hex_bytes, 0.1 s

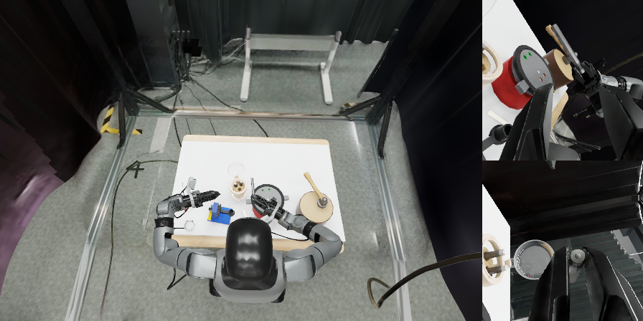R 47 1000 408, -84 -16 51, 20 -98 3, 12. L -99 979 415, 95 8 30, 23 -82 -52, 36. Camera 1224, 0 87 50, 100 0 0

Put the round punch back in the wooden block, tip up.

7F780581E88175A94DFFF7FA8018027FB8047F58EA
